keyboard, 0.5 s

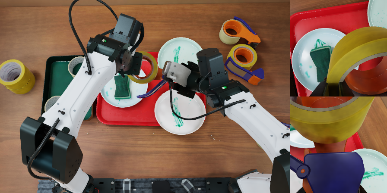R 80 739 326, -58 67 47, 33 -33 88, 39. L -66 706 352, 7 94 33, 98 -1 -19, 11. Camera 890, -1 94 33, 100 2 0

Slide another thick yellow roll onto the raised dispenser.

R> f1 s1 x39 L> d1 w1 x11
